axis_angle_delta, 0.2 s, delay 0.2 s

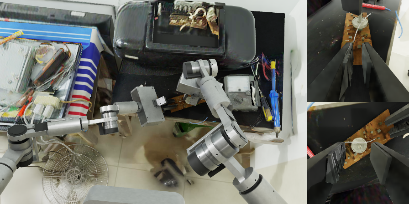R 512 -142 56, 2 8 -100, 20 98 8, 39. L 488 -65 21, 31 -73 -61, -92 -39 0, 13. Camera 131 -26 1155, 30 3 -95, 9 -100 0

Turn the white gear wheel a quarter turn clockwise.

right position: 0.0 0.6 -0.4; rotation: -0.61 0.16 0.77 4.1; gripper: 3.8
left position: -0.1 0.1 -0.2; rotation: 0.96 0.12 0.24 0.4; gripper: 1.2
